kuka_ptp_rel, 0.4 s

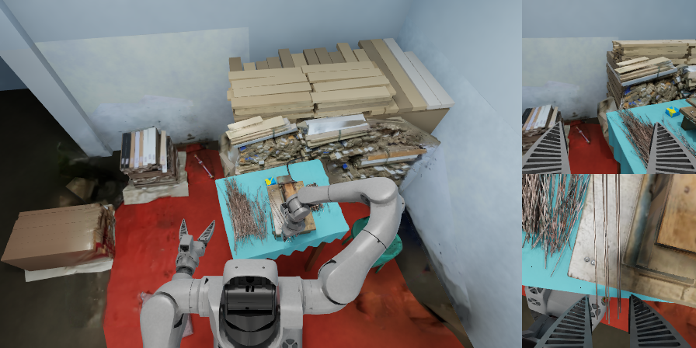R joints 64 -44 -141 -124 147 -32 -44, 346 -163 91, 1 0 -100, 42 -91 0, 54. L joints 127 -1 -8 -164 -6 16 -5, 348 248 254, 94 -2 -33, -3 -100 -1, 119. Camera -130 -29 1353, 55 1 -83, 1 -100 0

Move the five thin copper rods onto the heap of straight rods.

R: PTP_REL {A1 -0.12, A2 0.49, A3 0.14, A4 0.60, A5 0.60, A6 -0.38, A7 -0.04}
R: GRIP(8.3)
